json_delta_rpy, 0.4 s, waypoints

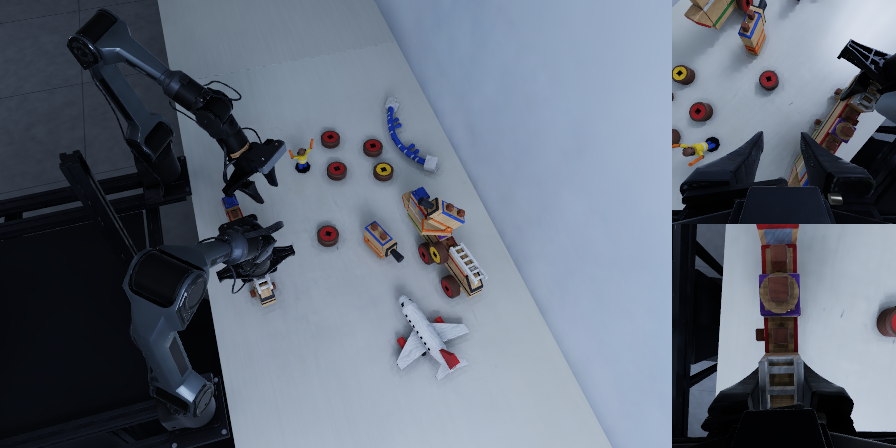R 168 -43 61, -4 26 -97, 99 14 0, 31. L 225 106 145, 32 -29 -90, -73 -68 -4, 49. Camera 180 -662 1129, 15 54 -83, 97 -26 0

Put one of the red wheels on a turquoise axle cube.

{"right": {"position": {"x": 0.5, "y": 0.1, "z": 9.5}, "rotation": {"roll": 0.1, "pitch": -0.1, "yaw": 0.0}, "grip": 0.18}, "left": {"position": {"x": 20.9, "y": 3.0, "z": -8.1}, "rotation": {"roll": 1.9, "pitch": -0.2, "yaw": 2.2}, "grip": 0.73}}
